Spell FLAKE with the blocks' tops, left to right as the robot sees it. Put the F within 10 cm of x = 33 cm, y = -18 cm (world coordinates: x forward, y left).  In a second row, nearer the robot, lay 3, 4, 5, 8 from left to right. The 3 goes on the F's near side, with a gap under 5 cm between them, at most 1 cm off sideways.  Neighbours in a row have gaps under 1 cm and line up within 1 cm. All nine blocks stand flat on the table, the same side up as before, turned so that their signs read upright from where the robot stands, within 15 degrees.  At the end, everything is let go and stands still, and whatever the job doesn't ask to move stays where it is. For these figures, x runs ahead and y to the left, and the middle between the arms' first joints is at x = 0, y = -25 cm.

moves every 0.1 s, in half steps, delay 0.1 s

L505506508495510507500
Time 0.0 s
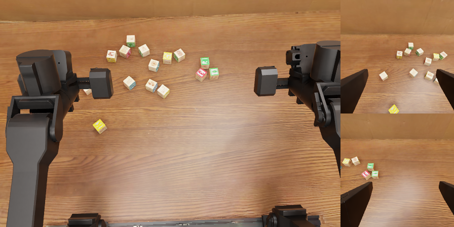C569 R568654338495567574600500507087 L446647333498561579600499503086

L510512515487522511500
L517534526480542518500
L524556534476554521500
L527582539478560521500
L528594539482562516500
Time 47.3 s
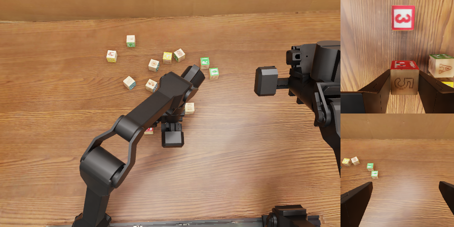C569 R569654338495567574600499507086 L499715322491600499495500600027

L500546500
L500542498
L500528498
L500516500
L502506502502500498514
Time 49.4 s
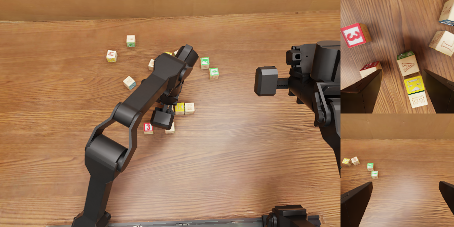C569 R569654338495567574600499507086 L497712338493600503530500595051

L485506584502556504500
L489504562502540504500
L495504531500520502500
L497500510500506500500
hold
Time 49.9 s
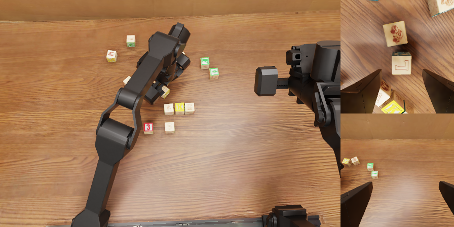C569 R569654338495567574600499507086 L494714354493600505562500578051

hold
hold
hold
L500520502
L498542504500502500500
L500548504
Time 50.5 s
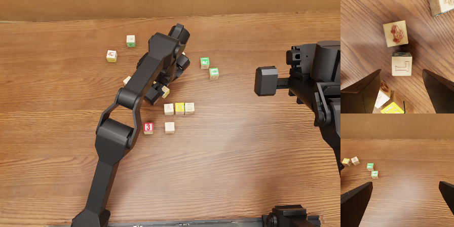C569 R569654338495567574600499507086 L494716354493600505562500578051

L498544502
L498530502
L500518502
L500506500500500500495
L500504500500500500495
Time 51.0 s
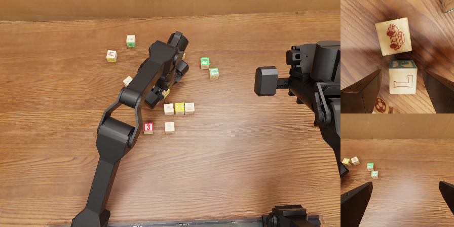C569 R569654338495567574600499507086 L493724355493600505562500578050

L500500500500500500490
L500500500500500500490
L502500500500500500495
L502500500500500500490
L500500500500500502490
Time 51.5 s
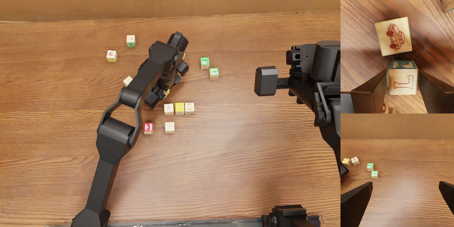C569 R569654338495567574600499507086 L494724354493600505562500578032

L500500498500500502490
L500502500500500500490
L500502500500500500495
L500498500500500500490
L498500500500500500495
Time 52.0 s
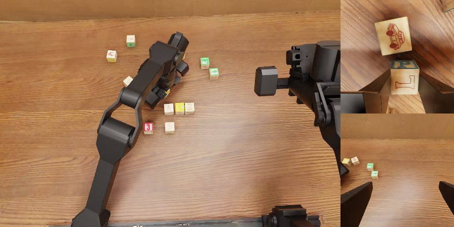C569 R569654338495567574600499507086 L494724354493600506563500578026

L502500500500500500495
L498484498500500500495
L500464498500500500505
L498440500
L498428500
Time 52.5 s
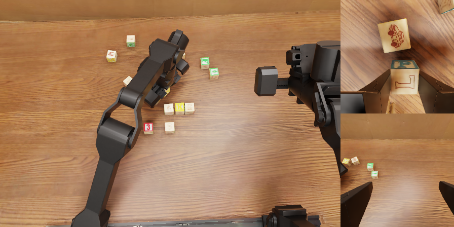C569 R569654338495567574600499507086 L494720354493600505563500578026

L500440496500518500500
L497460490500536500500
L496484484498568500500
L496498478496588502500
L495504476496600502500
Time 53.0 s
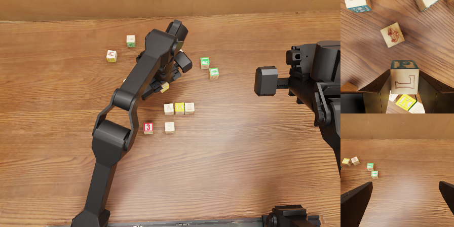C569 R569654338495567574600499507086 L493710352495600506584501554026

L496504478498600502500
L495504476498602500500
L495504476498602500500
L493506477500602500500
L495508476502602500500
